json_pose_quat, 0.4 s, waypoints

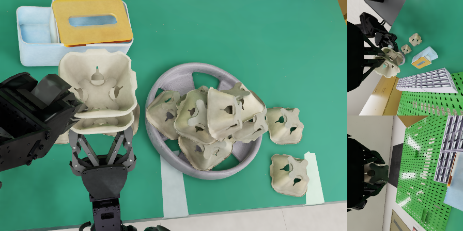R 436 67 262, 81 14 56, -2 98 -21, 59. L 398 122 351, 42 -56 -71, 58 -43 69, 12. Camera 149 203 887, 39 -35 -85, -13 -93 33
{"right": {"position": [0.436, 0.067, 0.262], "rotation": [0.884, -0.098, 0.456, -0.036], "gripper": 0.059}, "left": {"position": [0.398, 0.122, 0.351], "rotation": [0.370, 0.842, 0.383, 0.082], "gripper": 0.012}}

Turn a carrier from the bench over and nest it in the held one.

{"right": {"position": [0.437, 0.067, 0.262], "gripper": 0.047}, "left": {"position": [0.396, 0.119, 0.326], "rotation": [0.376, 0.839, 0.386, 0.084], "gripper": 0.000}}
